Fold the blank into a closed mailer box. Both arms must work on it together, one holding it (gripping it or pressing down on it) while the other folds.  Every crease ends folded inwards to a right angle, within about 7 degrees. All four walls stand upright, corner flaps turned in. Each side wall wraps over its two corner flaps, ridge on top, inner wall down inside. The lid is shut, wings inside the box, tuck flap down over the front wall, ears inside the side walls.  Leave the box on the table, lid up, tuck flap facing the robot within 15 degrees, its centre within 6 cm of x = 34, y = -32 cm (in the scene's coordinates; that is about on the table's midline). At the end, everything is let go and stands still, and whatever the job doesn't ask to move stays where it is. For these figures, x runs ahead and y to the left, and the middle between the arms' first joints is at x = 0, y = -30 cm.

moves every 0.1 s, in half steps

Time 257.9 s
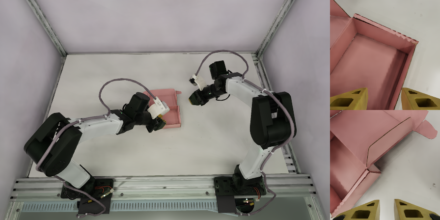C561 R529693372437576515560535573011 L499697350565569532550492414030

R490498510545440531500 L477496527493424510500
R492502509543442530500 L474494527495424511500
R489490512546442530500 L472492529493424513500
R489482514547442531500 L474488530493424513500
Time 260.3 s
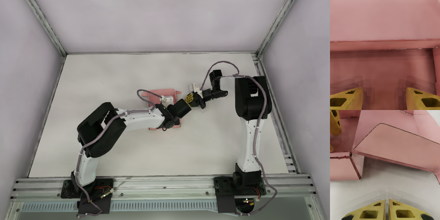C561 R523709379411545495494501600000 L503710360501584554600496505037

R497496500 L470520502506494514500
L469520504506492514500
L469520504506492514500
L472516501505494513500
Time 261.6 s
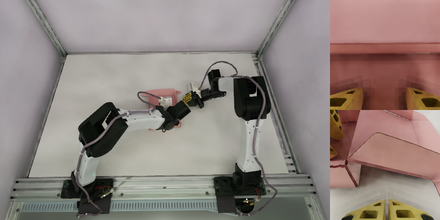C561 R520709379410543495495500600000 L500711361496582558600500507037

R441496504499502513500 L493506496
R452486512499502518500 L494506494
R464482523498500523500 L493506496
R478478534496502524500 L493506496
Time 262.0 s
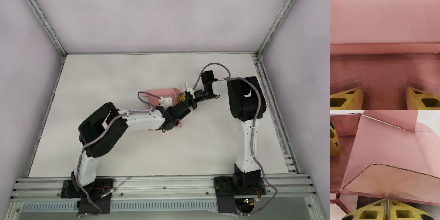C561 R513709379408538494494502600000 L500711361495582558600500508037

R484474543496500521500 L496506496
R484458551500500520500 L496506496
R484446557502500521500 L496506496
R490434537499500516500 L498506496
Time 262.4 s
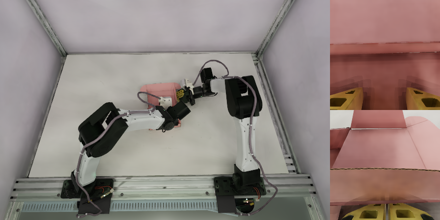C561 R510706385405529493494505600000 L500711361495581558600500508037

R496430516499500510500 L498506496
R501428487496496499500 L498506496
R503416467498490490500 L498506496
R498406465504482479500 L498506496
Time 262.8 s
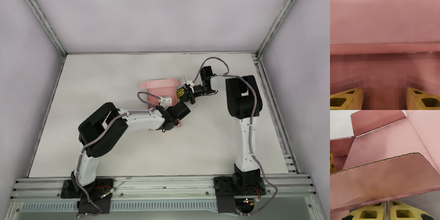C561 R510704384405529491493510599000 L500711361495581558600500508037

R491400466512476470500 L498504496
R481408482519478471500 L498504496
R477422489521480475500 L500506494
R487442490515488481500 L500506494
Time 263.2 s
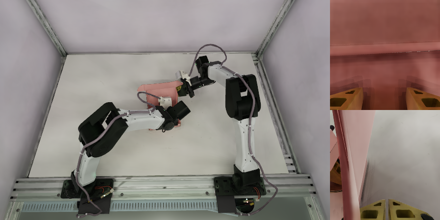C561 R506692384410539483483503598000 L500711361495581558600501508037

R496458490510492487500 L500506494
R505476489503498489500 L500506494
R511478494504500490500 L500504494
R510476498505500491500 L501504496
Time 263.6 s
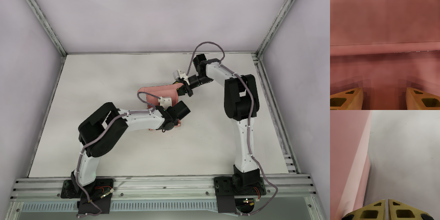C561 R505691382411541481481503598000 L500711361495581558600501508037

R510474498507500493500 L501504496
R507472501507500496500 L501504496
R506472503507500498500 L498504496
R503474506506500500500 L500504497
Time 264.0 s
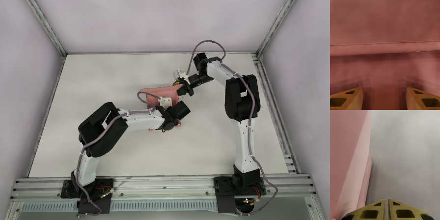C561 R506690382412544481480503598000 L500711361495581558600501508037

R502486504 L500504497
R501496501 L498504496
R503504500 L500504497
R501506501 L498504496
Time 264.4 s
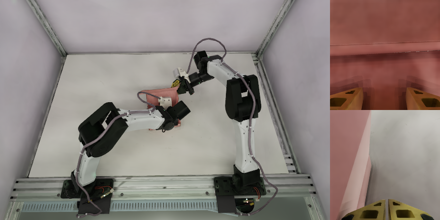C561 R506687382412544482480501598000 L500711361495581558600501508037

R500504500 L498504496
R500506500 L498504496
R500504500 L498504496
R500504500 L498504496
R500504500 L498504496
R500504500 L498504496
R500504500 L498504496
R500504500 L500504497
R500504500 L498504496
R500504500 L498504496
R499504499 L498504496
R500504500 L500504497
R500504500 L491480492499496504500
R500504500 L483456486499494507500
R499504499 L481424474513486507507
L481394462527482504507
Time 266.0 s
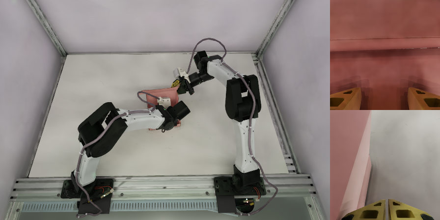C561 R506687382412544482480501598000 L497711359490582556599505511042

L490384444545480499511
L507376435562484493508
L524386432572488488511
L531398430575490486508
